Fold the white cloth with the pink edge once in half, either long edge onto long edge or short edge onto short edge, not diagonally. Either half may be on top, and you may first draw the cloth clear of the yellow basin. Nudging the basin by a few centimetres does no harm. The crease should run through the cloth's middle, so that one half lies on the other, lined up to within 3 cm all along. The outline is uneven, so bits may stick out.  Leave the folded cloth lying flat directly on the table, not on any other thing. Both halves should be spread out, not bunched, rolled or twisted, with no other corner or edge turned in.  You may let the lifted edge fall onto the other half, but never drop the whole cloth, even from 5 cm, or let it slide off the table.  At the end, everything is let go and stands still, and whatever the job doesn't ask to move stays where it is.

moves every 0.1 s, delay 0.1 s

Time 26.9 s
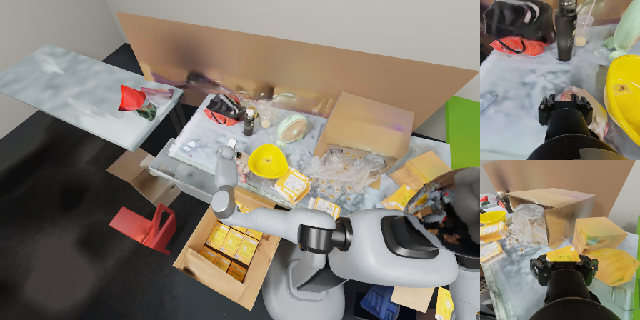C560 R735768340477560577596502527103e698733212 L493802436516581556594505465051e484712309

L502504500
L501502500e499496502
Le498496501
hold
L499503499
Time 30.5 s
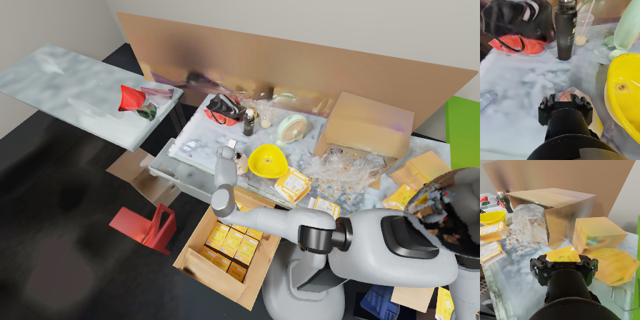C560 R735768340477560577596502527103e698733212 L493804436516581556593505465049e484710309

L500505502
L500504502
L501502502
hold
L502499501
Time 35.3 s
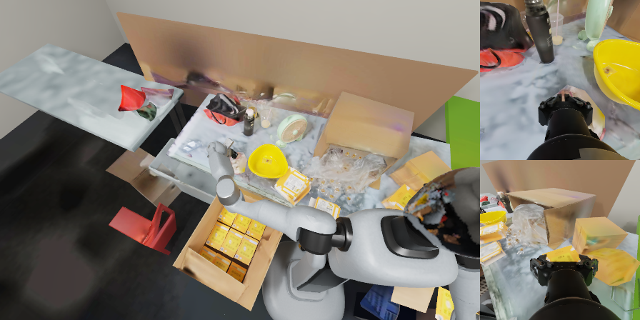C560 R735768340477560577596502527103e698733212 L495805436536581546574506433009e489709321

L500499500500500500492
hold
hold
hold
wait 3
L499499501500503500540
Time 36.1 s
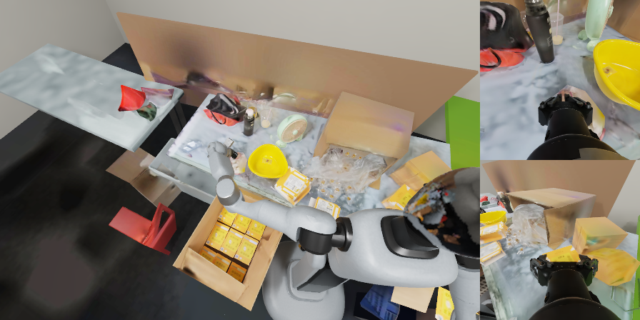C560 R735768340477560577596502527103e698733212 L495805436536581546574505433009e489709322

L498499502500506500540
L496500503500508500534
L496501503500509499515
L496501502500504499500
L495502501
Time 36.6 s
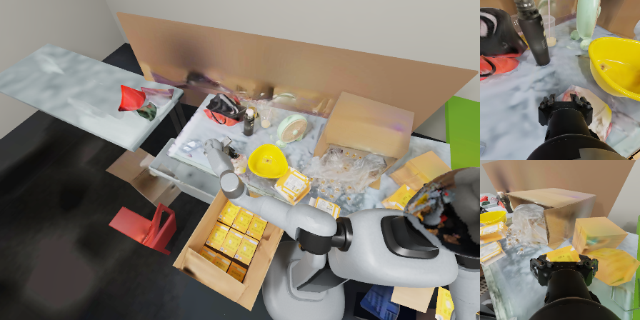C560 R735768340477560577596502527103e698733212 L495804437542580542564505424049e494709329

L498503500
L498504500
L499504501
L500503500
L500503499
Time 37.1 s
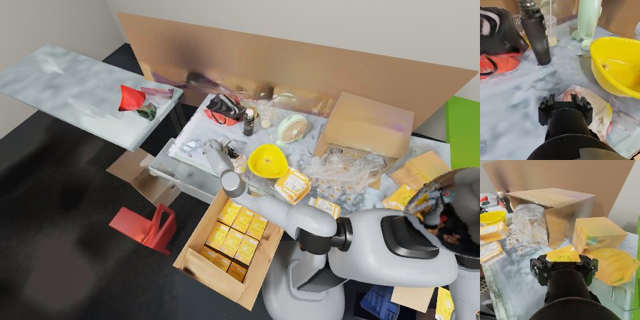C560 R735768340477560577596502527103e698733212 L494805437543580542565505424051e495709330

L500503499
L500503499
L500503499
L500503499
L500503499
L500503499499500501460
L500503499499500501460
L500503499500500501461
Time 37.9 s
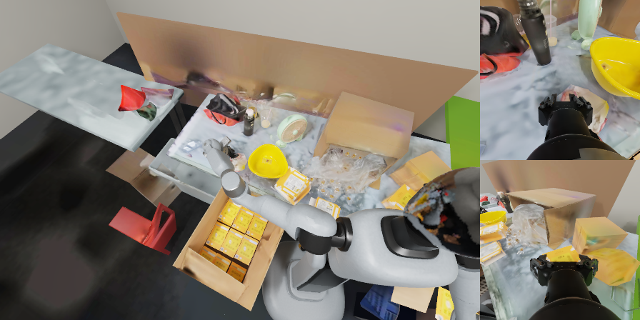C560 R735768340477560577596502527103e698733212 L494805437543580542565505424031e495709330

L500503500500500501479
L500502500500500500492
L500501500500500500492
L500501500500500500492
hold
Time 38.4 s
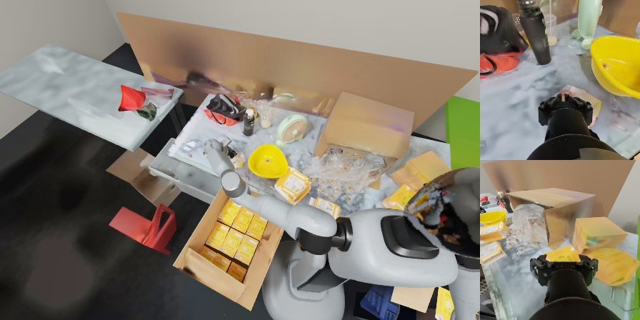C560 R735768340477560577596502527103e698733212 L494805437542580542565506424009e495709330

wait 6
L502495503501500500506
L504490506502500500500
L509480512504500499500
L513471518506500498500
L512473517506501498500
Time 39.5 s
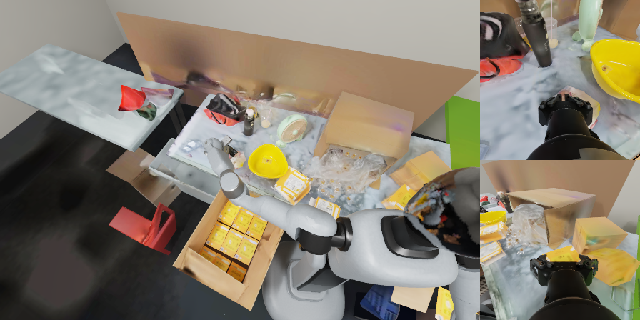C560 R735768340477560577596502527103e698733212 L495801439542579544565507425010e494709328

L510479512505501498500
L505487508503500498500
L503492505
L502495503
L503495503
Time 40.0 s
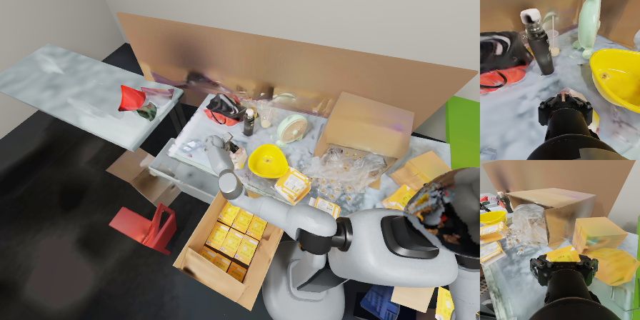C560 R735768340477560577596502527103e698733212 L497796443543577547565509425010e492707327

L503495503
L503495503
L501496502
L500498502
hold
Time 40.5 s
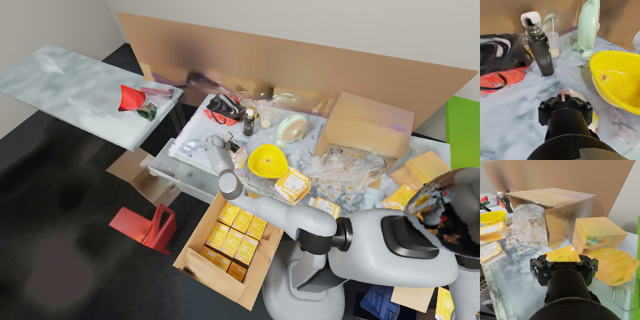C560 R735768340477560577596502527103e698733212 L498795443544576548565509425010e492707327

hold
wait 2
L501494502502500500500
L503489504
L505480507504500499500
L508472511506500498500
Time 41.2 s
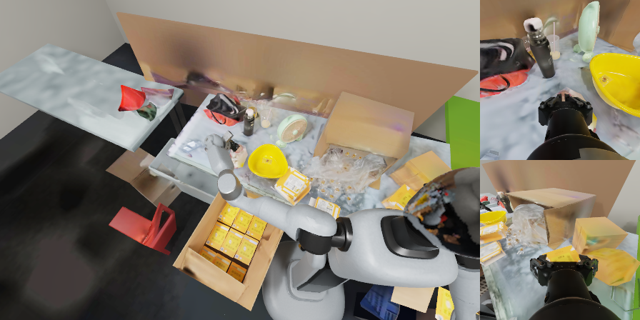C560 R735768340477560577596502527103e698733212 L499791445544575550566511425010e491706326

L507469509505501499500
L507469507503501499500
L505474505
L504480503
L502491500
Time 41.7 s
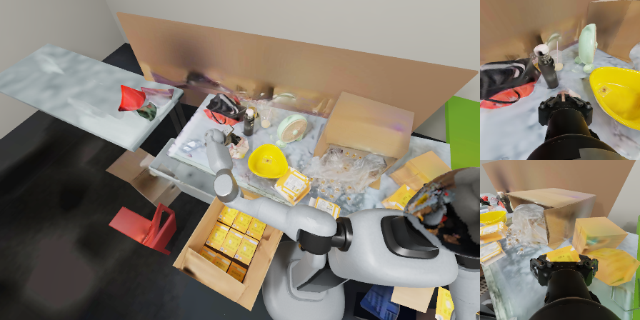C560 R735768340477560577596502527103e698733212 L501778449546570554566514426010e487703323

L502496500
hold
hold
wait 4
L498496500
L496492501
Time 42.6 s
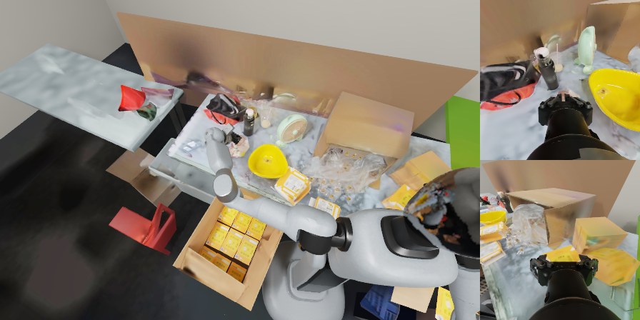C560 R735768340477560577596502527103e698733212 L502776449546570554565514426010e487702323

L492483503
L489478503
L490475502
L493476501
L498476501
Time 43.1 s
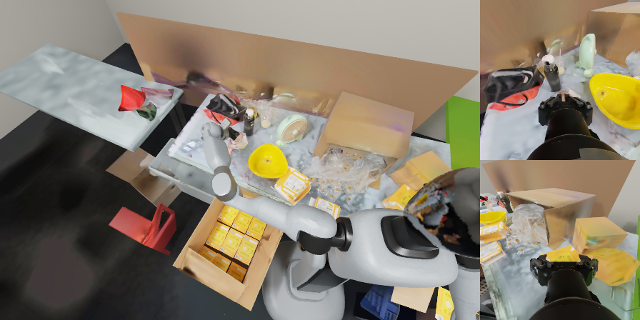C560 R735768340477560577596502527103e698733212 L498766450546570554566514426010e486699323

L501475501
L501481500
L500486501
L500494500
L500498501
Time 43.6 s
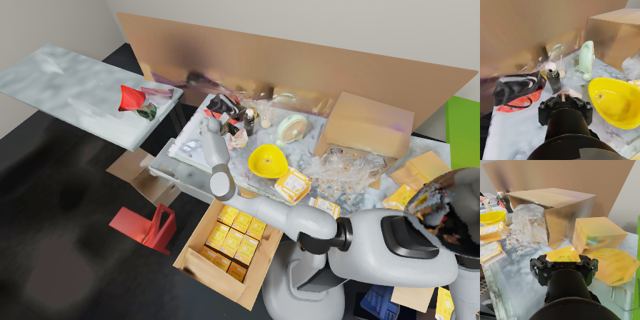C560 R735768340477560577596502527103e698733212 L498756450546570554565514426010e485696323

hold
hold
hold
hold
hold
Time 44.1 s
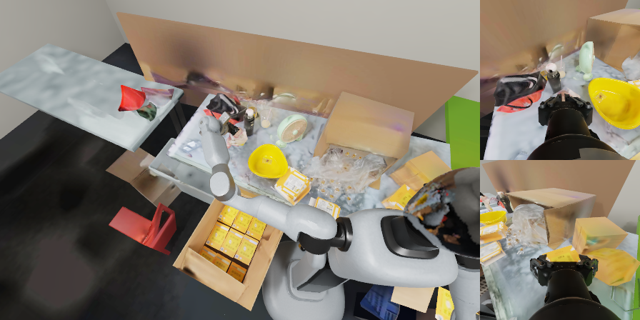C560 R735768340477560577596502527103e698733212 L498756450546570554566515426010e485696323

hold
hold
hold
hold
hold
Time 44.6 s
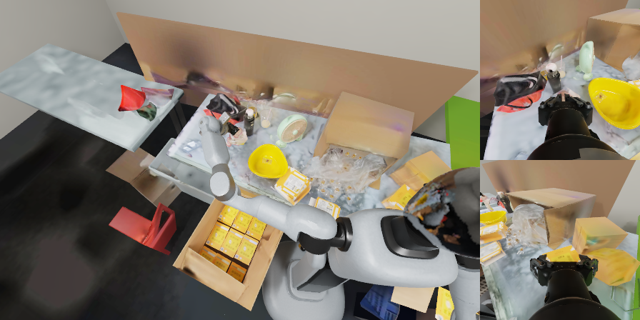C560 R735768340477560577596502527103e698733212 L498756450546570554566514426010e485696323

hold
hold
hold
hold
hold
